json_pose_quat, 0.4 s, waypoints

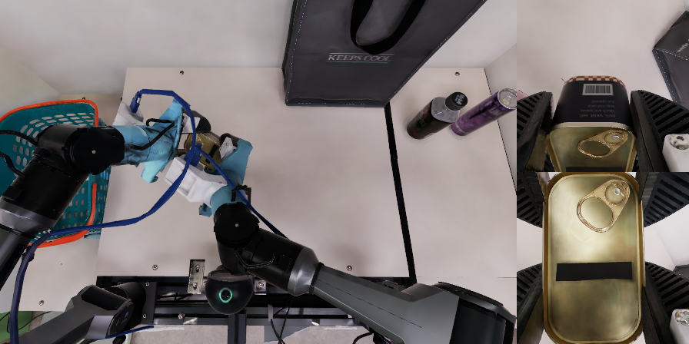R 304 64 321, 73 24 -64, 66 -51 56, 53. L 330 108 330, 39 -41 -82, 66 -49 56, 53. Camera 122 -20 838, 27 0 -96, 0 -100 0
{"right": {"position": [0.304, 0.064, 0.321], "rotation": [0.103, 0.763, 0.485, 0.414], "gripper": 0.053}, "left": {"position": [0.330, 0.108, 0.330], "rotation": [0.283, 0.860, 0.416, 0.091], "gripper": 0.053}}

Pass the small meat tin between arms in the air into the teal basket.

{"right": {"position": [0.305, 0.066, 0.322], "rotation": [0.105, 0.761, 0.487, 0.415], "gripper": 0.094}, "left": {"position": [0.329, 0.109, 0.328], "rotation": [0.281, 0.861, 0.415, 0.092], "gripper": 0.012}}
